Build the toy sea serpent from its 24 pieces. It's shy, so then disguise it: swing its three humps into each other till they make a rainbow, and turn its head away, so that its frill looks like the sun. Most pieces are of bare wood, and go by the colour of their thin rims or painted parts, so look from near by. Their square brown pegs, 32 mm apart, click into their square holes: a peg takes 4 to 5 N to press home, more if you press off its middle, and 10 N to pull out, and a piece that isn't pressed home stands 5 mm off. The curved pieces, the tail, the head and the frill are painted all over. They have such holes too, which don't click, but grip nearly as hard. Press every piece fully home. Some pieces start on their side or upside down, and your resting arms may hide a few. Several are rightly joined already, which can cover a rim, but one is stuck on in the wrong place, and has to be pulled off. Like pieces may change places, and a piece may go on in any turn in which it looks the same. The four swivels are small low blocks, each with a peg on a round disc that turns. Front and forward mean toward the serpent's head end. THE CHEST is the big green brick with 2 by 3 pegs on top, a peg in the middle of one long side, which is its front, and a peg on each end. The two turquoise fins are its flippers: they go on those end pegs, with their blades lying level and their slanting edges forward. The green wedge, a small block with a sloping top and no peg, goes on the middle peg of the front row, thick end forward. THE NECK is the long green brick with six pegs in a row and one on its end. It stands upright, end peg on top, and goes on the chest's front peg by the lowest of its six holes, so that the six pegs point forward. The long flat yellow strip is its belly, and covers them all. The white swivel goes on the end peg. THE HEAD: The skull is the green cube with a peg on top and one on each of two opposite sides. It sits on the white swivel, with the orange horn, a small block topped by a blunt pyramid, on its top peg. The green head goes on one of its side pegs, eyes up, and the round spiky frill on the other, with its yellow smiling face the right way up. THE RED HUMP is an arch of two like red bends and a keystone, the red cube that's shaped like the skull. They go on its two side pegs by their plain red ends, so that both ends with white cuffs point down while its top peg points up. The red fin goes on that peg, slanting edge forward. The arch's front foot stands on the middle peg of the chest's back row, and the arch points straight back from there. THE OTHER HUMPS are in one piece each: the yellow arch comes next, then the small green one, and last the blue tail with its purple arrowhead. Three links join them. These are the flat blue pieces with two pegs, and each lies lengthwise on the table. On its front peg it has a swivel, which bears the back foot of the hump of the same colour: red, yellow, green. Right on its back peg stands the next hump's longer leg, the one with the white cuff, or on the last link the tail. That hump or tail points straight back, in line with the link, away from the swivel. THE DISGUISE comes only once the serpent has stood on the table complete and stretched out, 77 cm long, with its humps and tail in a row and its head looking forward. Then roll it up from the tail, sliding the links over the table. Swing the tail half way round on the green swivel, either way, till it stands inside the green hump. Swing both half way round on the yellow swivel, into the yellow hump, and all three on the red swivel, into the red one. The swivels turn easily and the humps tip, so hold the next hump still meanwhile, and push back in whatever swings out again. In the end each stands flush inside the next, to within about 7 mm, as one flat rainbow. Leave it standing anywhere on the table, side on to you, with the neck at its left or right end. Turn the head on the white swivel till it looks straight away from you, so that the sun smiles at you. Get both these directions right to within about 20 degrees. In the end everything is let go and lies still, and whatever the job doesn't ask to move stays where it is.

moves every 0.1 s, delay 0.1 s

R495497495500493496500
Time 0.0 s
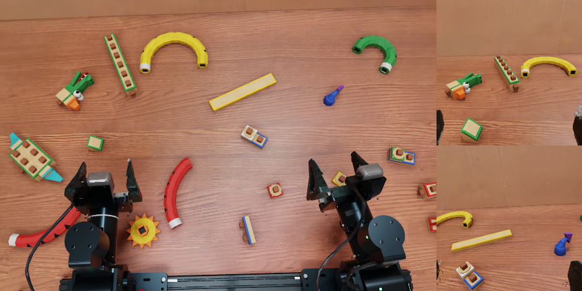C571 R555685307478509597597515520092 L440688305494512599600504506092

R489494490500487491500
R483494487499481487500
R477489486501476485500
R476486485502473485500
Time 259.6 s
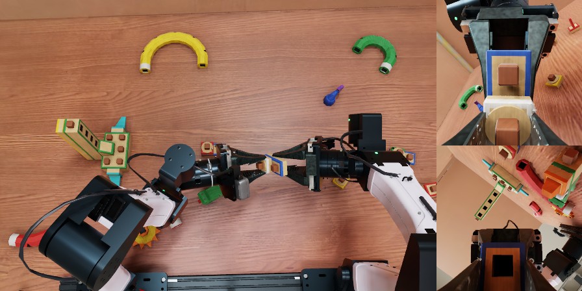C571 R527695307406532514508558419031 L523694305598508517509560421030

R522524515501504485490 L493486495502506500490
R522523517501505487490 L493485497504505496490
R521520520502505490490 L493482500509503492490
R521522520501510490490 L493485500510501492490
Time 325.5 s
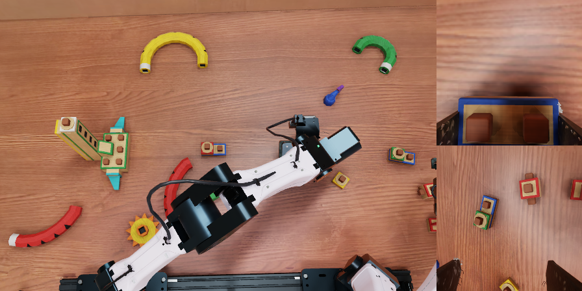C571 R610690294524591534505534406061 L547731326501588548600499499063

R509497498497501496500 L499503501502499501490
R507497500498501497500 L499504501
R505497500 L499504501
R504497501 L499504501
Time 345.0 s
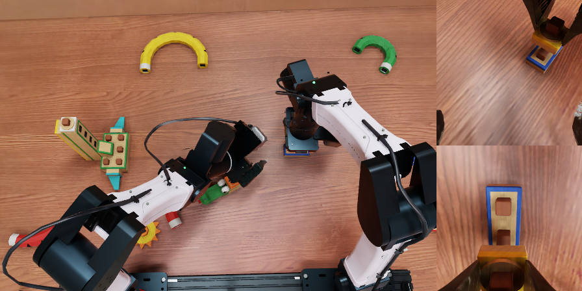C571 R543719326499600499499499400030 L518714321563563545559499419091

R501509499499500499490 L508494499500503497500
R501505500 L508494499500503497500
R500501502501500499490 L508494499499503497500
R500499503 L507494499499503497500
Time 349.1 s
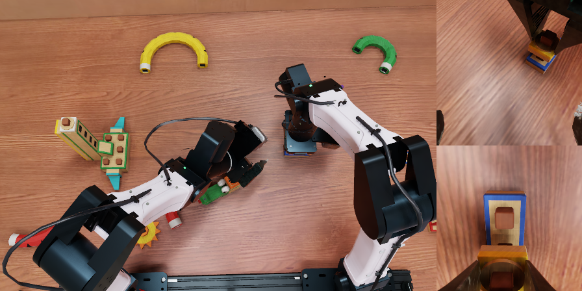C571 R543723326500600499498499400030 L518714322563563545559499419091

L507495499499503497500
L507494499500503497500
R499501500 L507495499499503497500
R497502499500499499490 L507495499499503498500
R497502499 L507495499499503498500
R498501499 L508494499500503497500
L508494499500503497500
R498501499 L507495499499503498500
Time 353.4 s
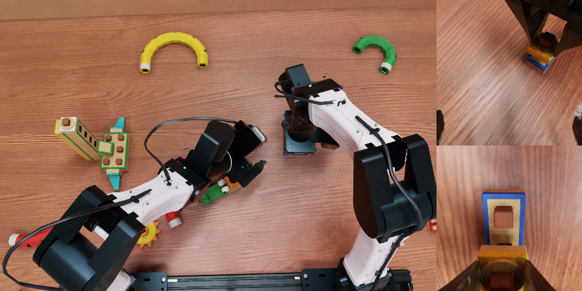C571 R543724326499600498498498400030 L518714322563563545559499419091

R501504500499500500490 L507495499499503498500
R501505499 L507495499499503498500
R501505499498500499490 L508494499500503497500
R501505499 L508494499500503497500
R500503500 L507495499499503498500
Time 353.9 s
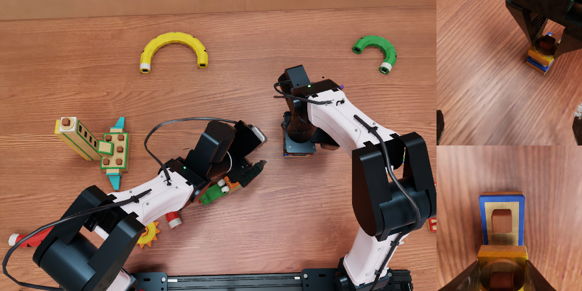C571 R543725326500600497498497400030 L518714322563563545559499419091

L507495499499503498500
L507494499500503497500
L507494499499503497500
L507495499499503498500
L507495499499503498500
L508494499500503497500
L508494499500503497500
L507495499499503498500
L507495499499503498500
L507494499500503497500
L507494499500503497500
L507495499499503498500
R500502500502500500490 L507495499499503498500
R500504498503500501490 L507494499500503497500
R501507495501500500490 L508494499500503497500
R503509491 L507495499499503498500
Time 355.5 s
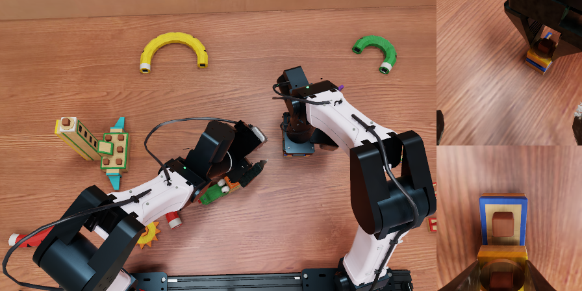C571 R543726326500600498498498400030 L518714322563563545559499419091

R503510489497500499490 L507495499499503498500
R504512487496500499490 L507494499499503497500
R504512487496500499490 L508494499500503497500
R504512487496500499490 L507495499499503497500
R504512486496500499490 L507495499499503498500
R504512487496500499490 L507495499499503498500
R504512487495500499490 L507494499500503497500
R503506491497500500490 L507494499500503497500
R502501495500500500490 L507495499499503498500
R502501495 L507495499499503498500
R502501494 L507494499500503497500
R502501494 L508494499500503497500
R502501494 L507495499499503498500
R502501494 L507495499499503498500
R502501494 L507494499500503497500
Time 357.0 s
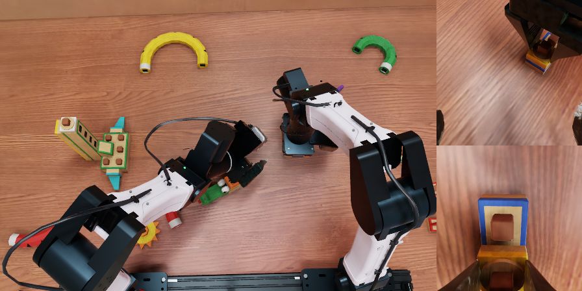C571 R543727326500600499498499400030 L518714322563563545559499419092

R502501495 L507495499499503497500
R502501495 L507495499499503498500
R501501495 L507495499499503498500
R502501495 L507494499500503497500
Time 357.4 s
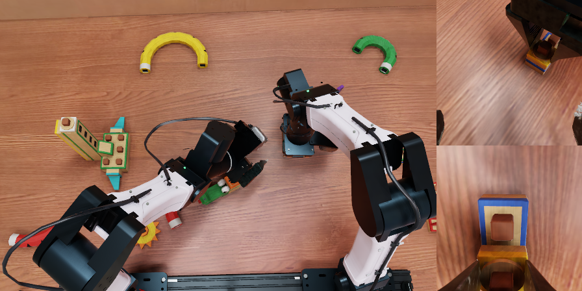C571 R543727326499600500498500400030 L518714322563563545559499419092

R502501495 L508494499500503497500
R502501495 L507495499499503498500
R502501495 L507495499499503498500
R501501496 L508494499500503497500
R501501497 L507494499500503497500
R501501497 L507495499499503498500
R501501497 L507495499499503498500
R501501497 L507494499499503497500
R501501497 L507494499499503497500
R501501497 L507495499499503498500
R501501497 L507495499499503497500
R501501498 L507495499500503497500
R501501498 L507495499499503498500
R501501498 L507495499499503498500
R501501498 L507495499499503498500
R501501498499501500532 L507495499499503497500
R501501498499501500532 L507495499499503497500
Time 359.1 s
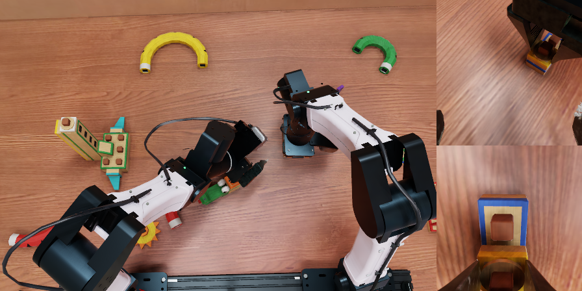C571 R543727326499600500498500400032 L518714322563563545559499419092

R500500499499500500526 L507495499499503498500
R498496507 L507495499499503498500
R498496508 L507495499499503498500
R497496508 L507495499499503498500
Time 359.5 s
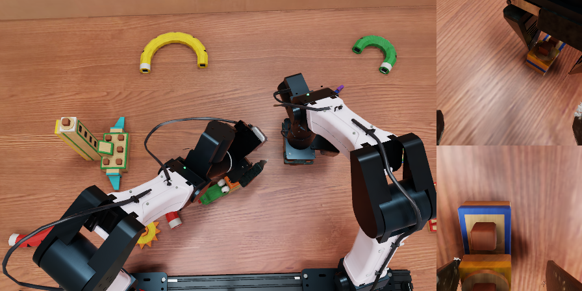C571 R544728323500600497498497400061 L518714322563563545559499419092

R497496508 L507495499499503497500
R496482513505500502500 L507495499499503497500
R495468517507500503500 L507495499499503498500
R493455523510500504500 L507495499499503498500
R490443533515500505500 L507495499499503497500
R495435538517496502500 L507495499499503497500
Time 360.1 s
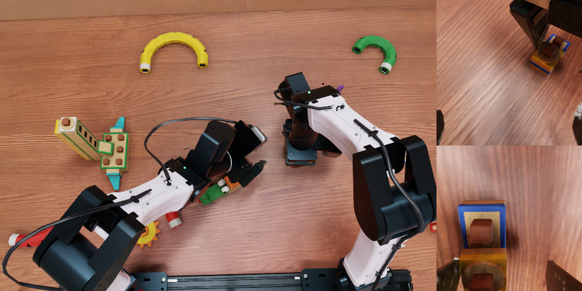C571 R544724322501600495498495400061 L518714322563563545558499419092

R502434536515492498500 L507495499499503498500
R510455539512487492500 L507495499499503498500
R516477544511483488500 L507495499499503497500
R520487544510480485493 L507495499499503497500
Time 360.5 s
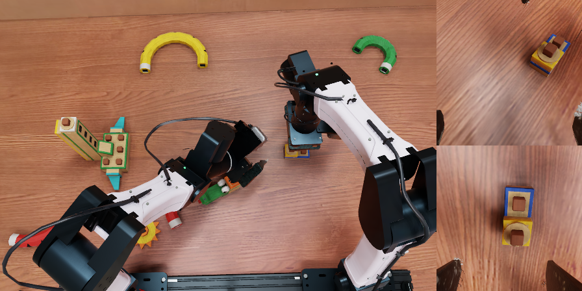C571 R544710330504600504507504400061 L518714322563563545558499419092

R524493542509479484493 L507495499499503498500
R526489544510479483500 L507495499499503498500
R526485546511479483500 L507495499499503498500
R525484548512479483500 L507495499499503498500
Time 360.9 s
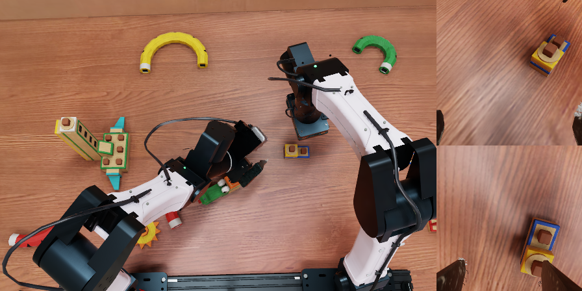C571 R550711337517598510527505404055 L518714322563563545558499419092

R526484546511479483500 L507495499499503497500
R527484545510479482500 L507494499500503497500
R527485544509478482500 L507495499499503498500
R528490539507478481500 L507495499499503498500
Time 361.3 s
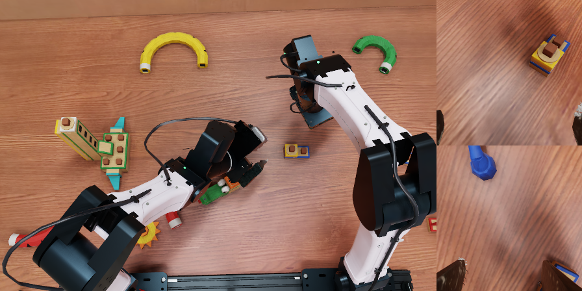C571 R557711347527594522547507412055 L518714322563563545558499419092

R528495533504479481500 L507494499499503497500
R523497523502485485500 L507495499499503497500
R519507514499490488500 L507495499499503498500
R515511511499494492500 L507495499499503498500
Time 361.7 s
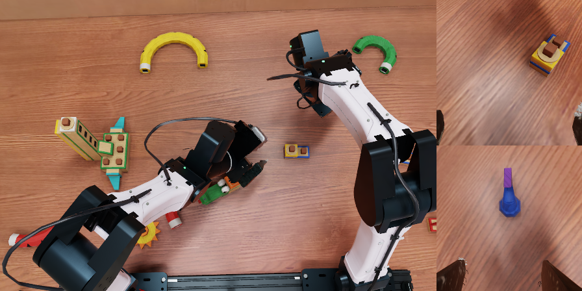C571 R562711353534589531561504421055 L518714322563563545558499419092

R513512510500496494500 L507494499500503497500
R512510509500498495500 L508494499500503497500
R511507509501498496500 L507495499499503498500
R510506510501499496500 L507495499499503498500
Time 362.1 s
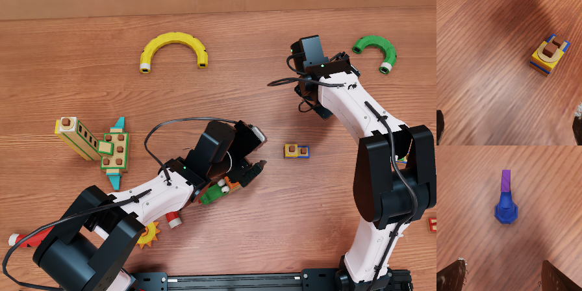C571 R563715354535588531564501423055 L518714322563563545558499419092

R510507510501499497500 L507494499500503497500
R510507510501499497500 L507494499500503497500
R509504509501500497500 L507495499499503498500
R508501509501500497500 L507495499499503498500
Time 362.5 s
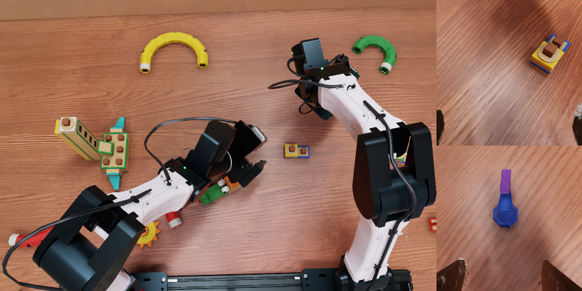C571 R564717354536588531565501424055 L518714322563563545558499419092

R507498510502500497500 L507494499499503497500
R507497510502500497500 L507495499500503497500
R507496510502500498500 L507495499499503498500
R506497510502500498500 L507495499499503498500
R506496510502500498500 L507495499499503498500
R506496510502500498500 L507495499499503498500
R506497510502500498500 L507495499499503498500
R506497510502500498500 L507495499499503497500
R506497510502500498500 L507494499500503497500
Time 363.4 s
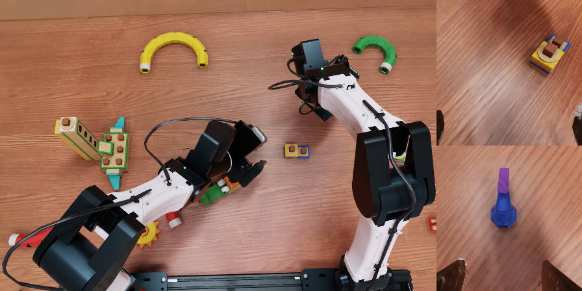C571 R564718354536588531565500424055 L518714321563563545558499419092

R506496510502500498500 L507494500500503498500
R506497510502500498500 L507495500500502498500
R505496510503500498500 L507495500500502498500
R505494510503500498500 L506495500500502498500
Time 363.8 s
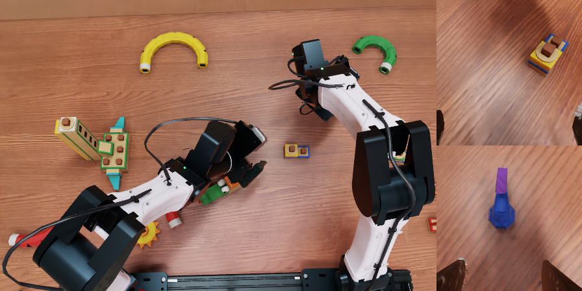C571 R565719354536588530565499424055 L518714321564563544558499419092

R505495509503500498500 L506495500500502498500
R504495508 L506495501500502498500
R504495508 L507495500500502498500
R505495508 L507495500500502498500
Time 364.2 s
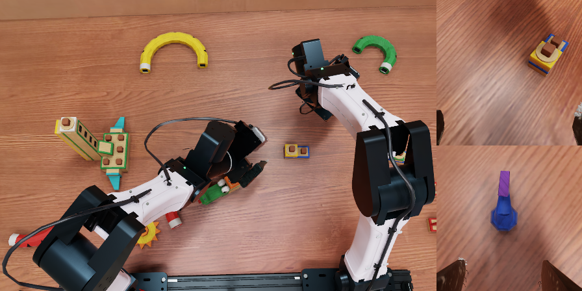C571 R565718355537588531565500424055 L518714321564563544558499419092

R504495507 L506495500500502498500
R504495508 L506495501500502498500
R504495508 L506495500500502498500
R504495508 L507495500500502498500
R504495507 L507495500500502498500
R504495508 L506495501500502498500
R504495508 L506495500500502498500
R507504511502501499500 L507495500500502498500
R511512514502502499500 L507495500500502498500
R514518516501503498500 L506495501500502498500
R514518516501503498500 L506495500500502498500
R510509515502502499500 L507495500500502498500
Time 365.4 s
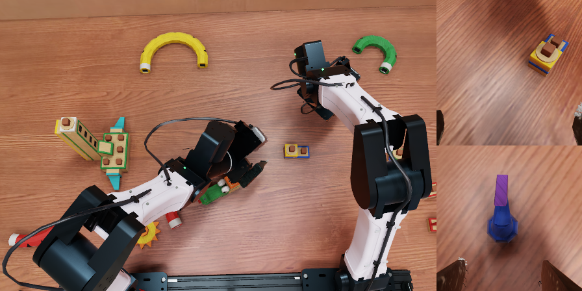C571 R567724356537588530564499423055 L518714321564563544558499419092

R509504516504501499500 L506495500500502498500
R508502517504501499500 L506495501500502498500
R508505515503500499500 L506495500500502498500
R508505512 L507494500500502498500
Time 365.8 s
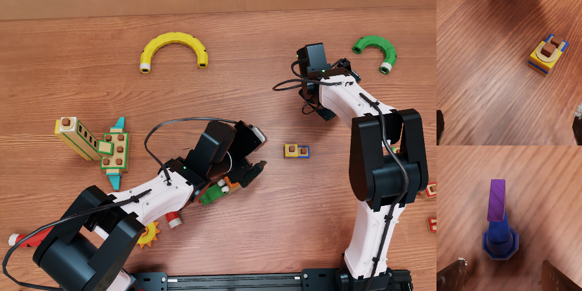C571 R569729358538588529562499422055 L518714321564563544558499419092

R507502513 L507495500500502498500
R507502512 L506495500500502498500
R506505511 L506495500500502498500
R506503510 L507495500500502498500
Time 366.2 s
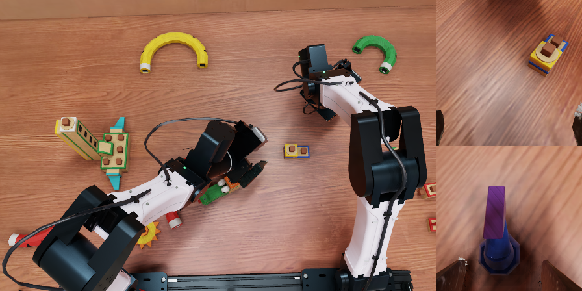C571 R571731359538587530562500422055 L518714321564563544558499419092

R505502510 L507495500500502498500
R505501510 L506495501500502498500
R504500510 L506495500500502498500
R504499509 L507495500500502498500
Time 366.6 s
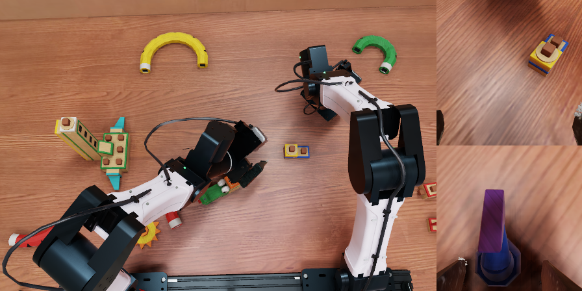C571 R571732360538587530562500422055 L518714321564563544558499419092

R504499509 L507495500500502498500
R504499509 L506495500500502498500
R504499509 L506494501500502498500
R504499509 L506495500500502498500
R503499509 L507494500500502498500
R503499508 L507495500500502498500
R502499506 L506495501500502498500
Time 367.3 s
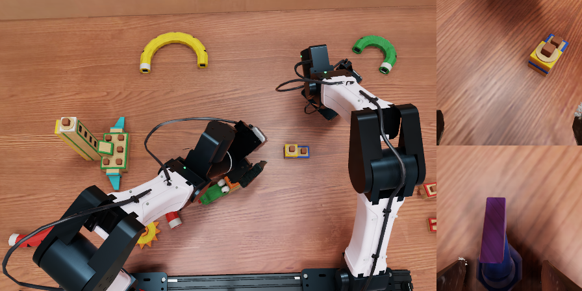C571 R572732361538587531563500422055 L518714321564563544558499419092

R501499506 L507495500500502498500
R501499506 L507495500500502498500
R501499505 L506495500500502498500
R501499505 L506495501500502498500
R501499505 L507495500500502498500
R501499505 L506495500500502498500
R501499505 L506495501500502498500
R501499505 L506495500500502498500
R500499504 L506495500500502498500
R500499502 L507495500500502498500
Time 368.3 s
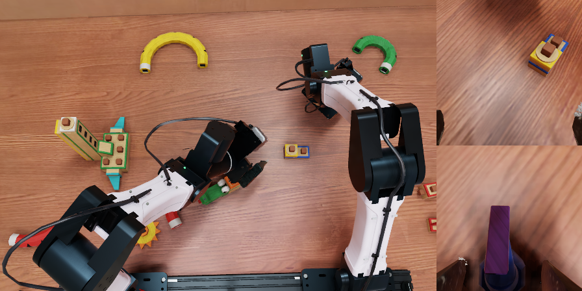C571 R572732362539587531562500422055 L518714321564563544558499419092

R500499502 L506495501500502498500
L507494501500502498500
L506495500500502498500
L506495501500502498500
L506495501500502498500
L506495500500502498500
L506495500500502498500
R499499501500500500460 L506495500500502498500
R499499500500500500460 L506495501500502498500
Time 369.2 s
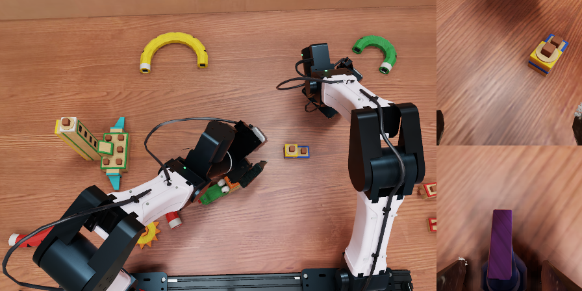C571 R572732362539587532563501422045 L518714321564563544558499419092

R500499499500500500466 L506495501500502498500
R500499499500500500474 L506495501500502498500
R499499499500500500474 L506495501
R499499499500500500474 L506495501
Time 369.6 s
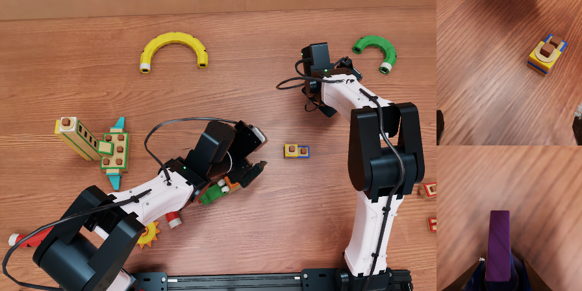C571 R572732362539587532563501422027 L518714321564563544558498418092

L506495501
L506495501
L506495501
L505496501
L503498500
L502500499
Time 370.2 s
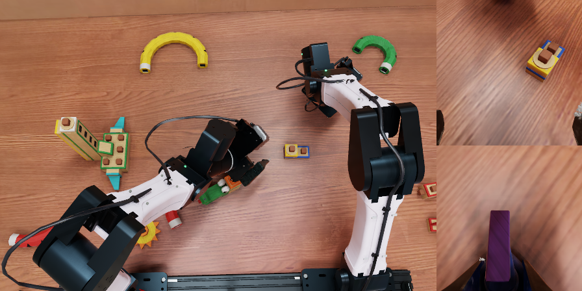C571 R572732362539587532563501422027 L519712322565562544557498418092

hold
hold
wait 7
R500485502502500500490 L505496498500501499500
R500470506504500500490 L511491496500502497500
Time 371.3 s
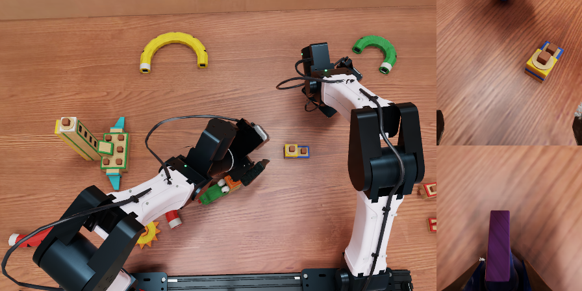C571 R572732362539587532563501422027 L520712322566562543557498418092

R500466508505500501490 L512490496501502497500
R499452515509501501490 L515487493501502496500
R497440521513500501490 L516484493501502496500
R497441521514500502490 L514484495501501496500
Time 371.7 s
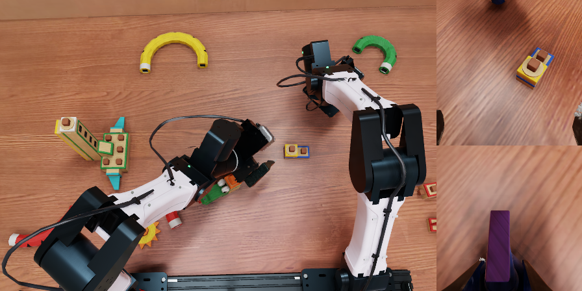C571 R572727362539587530562499422027 L524710320568560541554497416092

R505442510512504501490 L523486494499502495500
R512446498508508501490 L532490491497504494500
R518446492507511501490 L541494489496505494500
R516453499509509501490 L529503491495504496500
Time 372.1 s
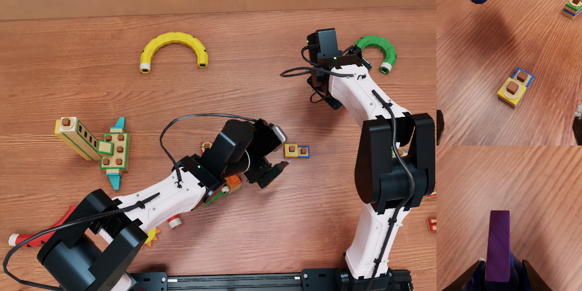C571 R573717360539587531560501420027 L532705318573556539550495414092

R520463493508511500490 L528508495495504496500
R524474483505513500490 L532505500495504495500
R529480473503516500490 L540504502496505493500
R525484475502514499490 L532504499496505494500
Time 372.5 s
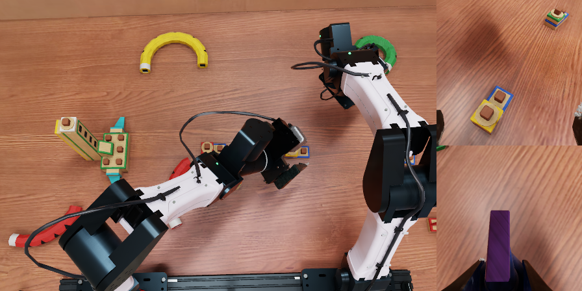C571 R579710356542586528552502415027 L542706317577554533545489411092

R525486475502515499490 L532507501495506495500
R526486475503516499490 L536508504495506494500
R531485472504518499490 L543509505495507493500
R524484480505513499490 L529509500496506495500
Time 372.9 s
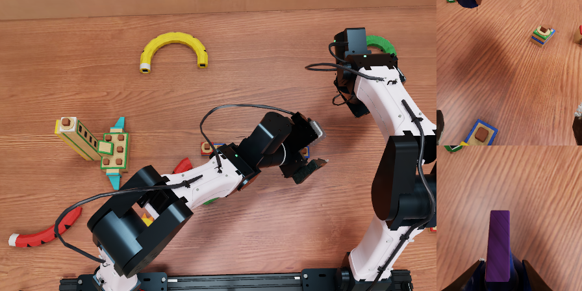C571 R588708348546587519537501407027 L556706320583549526538483409092

R523485480504513499490 L528511502496506495500
R524488476503514499490 L532511507496506494500
R529489471503517499490 L540513511495507493500
R532488470503519498490 L538519512495508494500
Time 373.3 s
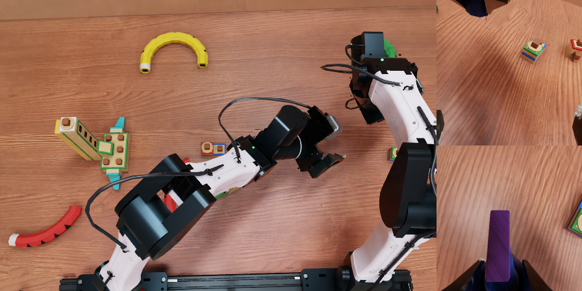C571 R594707342548586514526501403027 L565707323587545520532479408092

R531488471504519498490 L536520515495508494500
R531489471504519498490 L534521517495507495500
R531493470503518498490 L530523520495507495500
R531495469503518498490 L526526522495506496500
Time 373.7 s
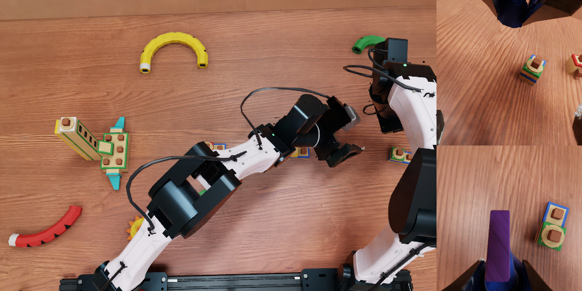C571 R603706334551586506507502400027 L578711329591539512523475406092

R530497469503518498490 L522529526495506497500
R527507471502517498490 L509522518495503499500
R524514474501515498490 L499513509496502500500
R520518477500513499490 L495505501
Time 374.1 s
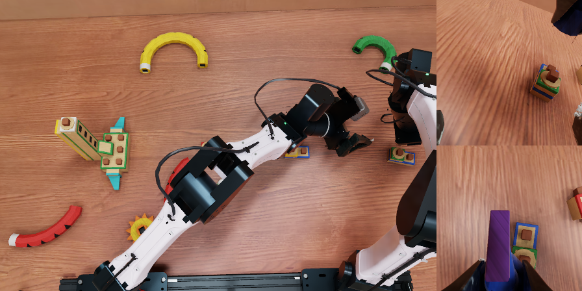C571 R612708325551586496490502401027 L586717335593536506517471406092

R517518482500511499490 L496502500
R512514487499508499490 L496503501
R506517491498505499490 L496503502
R503519494498503499490 L495503502
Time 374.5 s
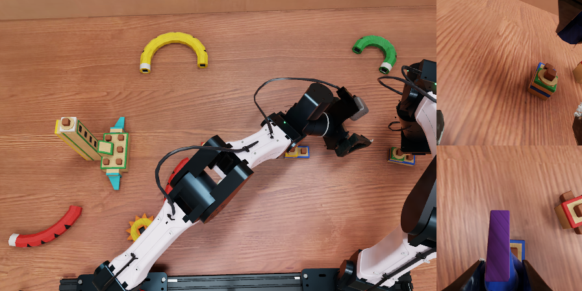C571 R617712321551586492480503402027 L586717334593536504515470406092

R503519493498502499490 L495503502
R502517493497502499490 L495504502
R503515493498502499490 L495503502
R503515494 L495503502
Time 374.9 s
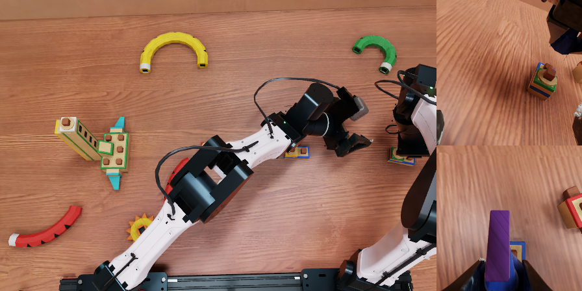C571 R617716321551586491479502402027 L586717334593535504515470406092

R502514494 L495504502
R502514493497502500490 L495504502
R502512494497502500490 L495504502
R503510494 L495504502
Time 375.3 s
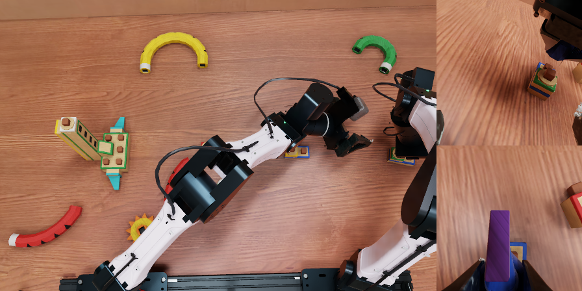C571 R617719321550586491479502402027 L586717334593535504515470406092

R503507495 L495504502
R503505495 L496504502
R502505495 L496503502
R502505495 L497504500
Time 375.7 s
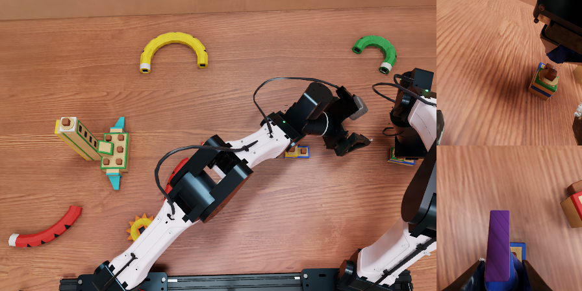C571 R617720321550586490479501402027 L585717335593535504516470406092

R503505495 L498503500
R503505495 L498504499
R502505495 L498503499
R502505495 L498503499
R502505495 L498504499
R502505495 L498504499
R502505495 L498503499
R502505495 L498503499
R502503496 L498504499
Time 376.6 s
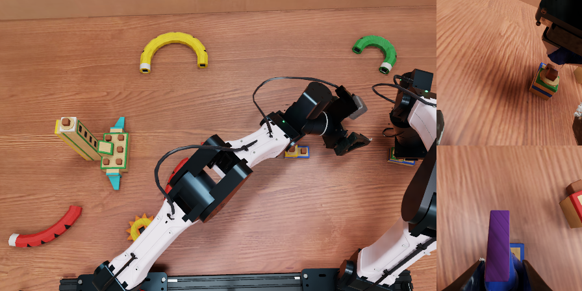C571 R617721320550586489478501402027 L585717335593535504516470406092

R502501498 L498503499
L498503499
L498504499
L498504499
L498504499
R500503500 L498504499
R500507500500501501490 L498504499
